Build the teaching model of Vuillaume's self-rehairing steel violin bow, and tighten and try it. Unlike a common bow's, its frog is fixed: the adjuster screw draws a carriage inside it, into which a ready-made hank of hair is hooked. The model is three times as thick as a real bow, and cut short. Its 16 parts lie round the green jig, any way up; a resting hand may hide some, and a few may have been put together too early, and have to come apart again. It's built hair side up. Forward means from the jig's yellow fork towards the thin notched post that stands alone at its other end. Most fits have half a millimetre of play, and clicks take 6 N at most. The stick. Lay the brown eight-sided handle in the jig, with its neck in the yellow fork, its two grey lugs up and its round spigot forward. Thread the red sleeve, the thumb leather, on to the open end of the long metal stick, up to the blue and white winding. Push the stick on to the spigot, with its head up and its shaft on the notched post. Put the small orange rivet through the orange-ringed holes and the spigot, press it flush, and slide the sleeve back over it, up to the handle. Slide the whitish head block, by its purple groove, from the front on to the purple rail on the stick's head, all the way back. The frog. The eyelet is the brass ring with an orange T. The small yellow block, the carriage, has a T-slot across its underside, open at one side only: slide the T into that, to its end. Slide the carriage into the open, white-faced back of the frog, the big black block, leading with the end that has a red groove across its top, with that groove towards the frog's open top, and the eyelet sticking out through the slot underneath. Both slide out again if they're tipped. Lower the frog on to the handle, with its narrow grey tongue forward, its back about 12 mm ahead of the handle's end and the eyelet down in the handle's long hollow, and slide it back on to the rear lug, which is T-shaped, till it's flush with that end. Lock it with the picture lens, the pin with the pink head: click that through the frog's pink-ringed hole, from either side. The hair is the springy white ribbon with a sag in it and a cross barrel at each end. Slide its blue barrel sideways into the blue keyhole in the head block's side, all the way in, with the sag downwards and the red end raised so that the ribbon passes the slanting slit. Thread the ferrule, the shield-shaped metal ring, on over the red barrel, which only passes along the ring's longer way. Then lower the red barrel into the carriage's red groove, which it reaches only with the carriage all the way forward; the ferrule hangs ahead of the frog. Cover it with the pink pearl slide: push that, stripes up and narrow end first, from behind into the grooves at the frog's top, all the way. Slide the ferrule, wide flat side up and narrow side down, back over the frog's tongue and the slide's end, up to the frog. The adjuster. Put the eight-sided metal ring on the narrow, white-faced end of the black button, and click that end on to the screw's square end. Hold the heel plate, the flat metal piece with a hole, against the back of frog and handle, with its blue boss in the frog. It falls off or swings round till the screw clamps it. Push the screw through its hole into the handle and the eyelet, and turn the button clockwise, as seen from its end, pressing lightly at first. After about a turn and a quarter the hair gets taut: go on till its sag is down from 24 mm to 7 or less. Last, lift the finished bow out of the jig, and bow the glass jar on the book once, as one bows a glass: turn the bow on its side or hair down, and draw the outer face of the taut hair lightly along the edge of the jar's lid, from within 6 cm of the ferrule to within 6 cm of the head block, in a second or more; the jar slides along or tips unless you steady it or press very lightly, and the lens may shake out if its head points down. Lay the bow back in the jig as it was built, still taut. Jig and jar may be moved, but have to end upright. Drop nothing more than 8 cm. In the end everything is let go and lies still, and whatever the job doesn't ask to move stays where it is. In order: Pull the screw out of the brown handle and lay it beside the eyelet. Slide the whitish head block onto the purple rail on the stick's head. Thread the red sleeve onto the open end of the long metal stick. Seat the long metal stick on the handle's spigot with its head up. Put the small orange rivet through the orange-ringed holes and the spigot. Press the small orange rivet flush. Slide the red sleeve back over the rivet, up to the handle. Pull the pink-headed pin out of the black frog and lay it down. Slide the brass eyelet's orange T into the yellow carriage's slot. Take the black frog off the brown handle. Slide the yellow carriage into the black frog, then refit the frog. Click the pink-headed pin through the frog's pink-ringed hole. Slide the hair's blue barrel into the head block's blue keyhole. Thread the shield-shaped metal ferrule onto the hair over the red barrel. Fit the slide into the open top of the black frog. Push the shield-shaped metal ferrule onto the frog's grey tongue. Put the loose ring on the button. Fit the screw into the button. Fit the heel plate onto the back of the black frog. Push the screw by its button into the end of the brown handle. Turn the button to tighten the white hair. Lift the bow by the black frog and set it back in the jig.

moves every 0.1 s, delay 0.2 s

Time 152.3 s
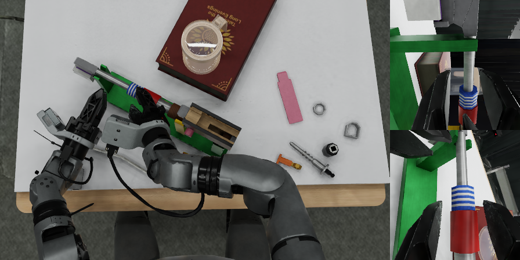C579 R470709306460548578533428561040e526670261 L455713311540503592503400502028e445688233

R494496499502498499500 L505495502502501498500
R494496500502498499500 L505495502502501498500
R495496500503498499500 L505495502502501498500
R495495500503498500500 L505496502
